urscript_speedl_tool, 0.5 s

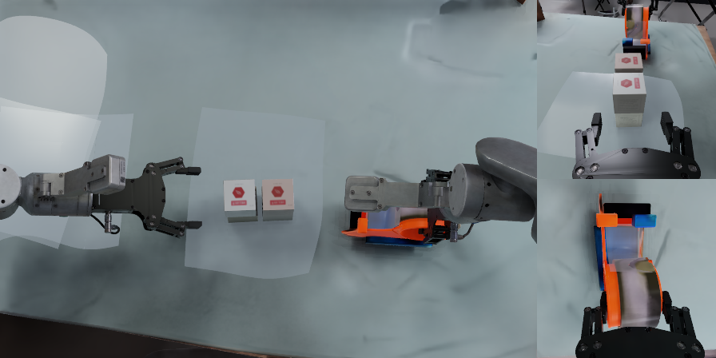R 220 1117 233, -9 98 15, 7 -14 99, 58. L -108 1124 248, 96 29 4, 4 0 -100, 68. Camera 1213, 0 97 24, 100 0 0

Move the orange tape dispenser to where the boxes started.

speedl(in_tool([0.012, -0.023, -0.001, 0.00, 0.00, 0.00]), a=5) # right
rq_move(94) # right
speedl(in_tool([0.000, 0.000, 0.000, 0.00, 0.00, 0.00]), a=5) # left
rq_move(1) # left
